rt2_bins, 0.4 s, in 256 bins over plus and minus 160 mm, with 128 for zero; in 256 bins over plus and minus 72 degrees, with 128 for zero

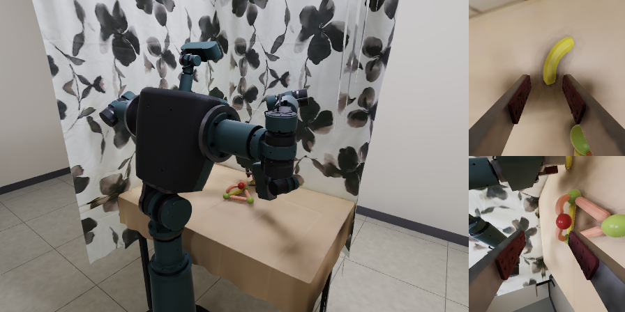R 342 -42 128, 29 90 -32, -6 -32 -95, 46. L 525 89 42, 25 -4 -97, -18 -98 0, 33. Camera -573 -728 656, 72 61 -34, 65 -76 0

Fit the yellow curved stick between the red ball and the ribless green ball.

0 128 128 128 128 128 128 117 133 125 114 128 128 128 154
